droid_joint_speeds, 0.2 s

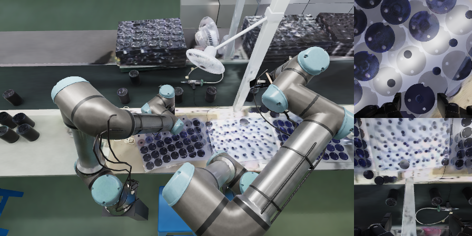R joints 44 -128 111 -94 -70 -41, 368 -366 425, 48 0 -88, 3 100 1, 88. L joints 45 -72 121 -139 -90 -8, 439 55 22, 0 0 -100, 60 80 0, 58. Camera -178 16 1039, 54 -1 -84, -2 -100 0

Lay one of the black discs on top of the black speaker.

[0.00, 0.00, 0.00, 0.00, 0.00, 0.00, 0.00, 0.00, 0.00, 0.00, -0.01, 0.00, 0.00, 0.80]
